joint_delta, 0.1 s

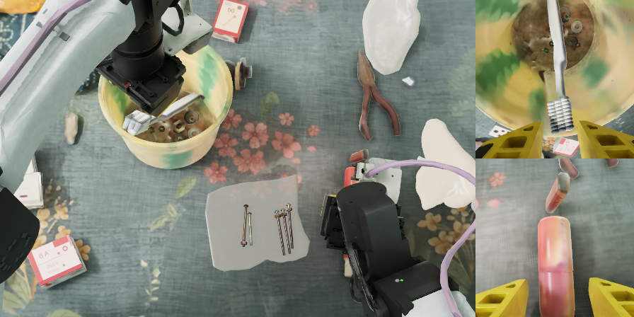R joints 21 57 11 -5 19 22, 238 -227 27, 67 -10 -74, -14 -99 1, 45. L joints -30 119 120 -91 0 11, 337 66 174, -1 0 -100, -65 -76 0, 25. Camera 0 0 850, 35 -7 -93, -2 -100 7

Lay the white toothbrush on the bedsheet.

R500500500500500500501 L495518500518500472501
